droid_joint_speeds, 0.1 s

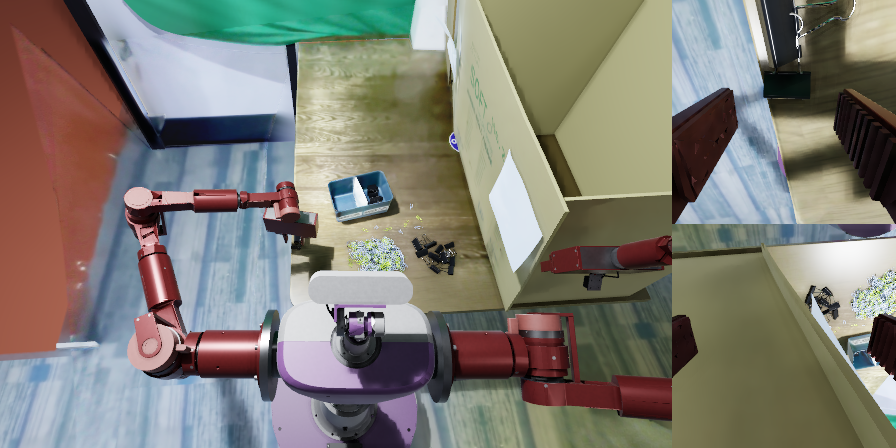R joints 109 22 -45 -115 136 114 -135, 186 -472 443, 31 5 -95, -2 100 5, 92. L joints -4 66 16 -103 -90 75 -70, 452 175 55, 0 0 -100, -15 -99 0, 49. Camera -181 38 1262, 50 0 -87, 0 -100 0

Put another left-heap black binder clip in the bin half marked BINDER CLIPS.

[0.00, 0.00, 0.00, 0.00, 0.00, 0.00, 0.00, 0.00, 0.08, 0.02, 0.06, 0.03, 0.10, -0.08, 0.00, 0.46]
